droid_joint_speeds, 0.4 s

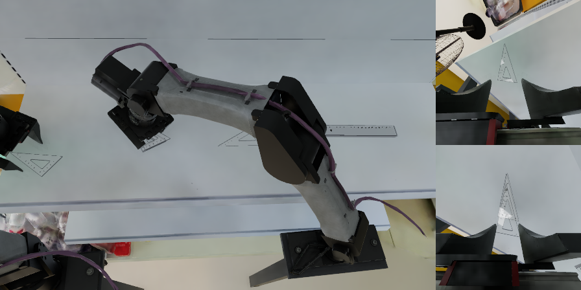R joints 56 130 111 -49 7 15, 292 97 57, 31 23 -92, 63 -77 2, 54. L joints 16 93 59 -49 -7 -49, 269 380 48, 8 15 -99, 90 -43 1, 74. Camera -82 3 713, 45 -9 -89, -10 -99 5

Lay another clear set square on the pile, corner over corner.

[0.00, -0.02, -0.03, 0.02, 0.00, 0.01, 0.42, 0.00, 0.00, 0.01, 0.00, 0.01, 0.00, 0.15]
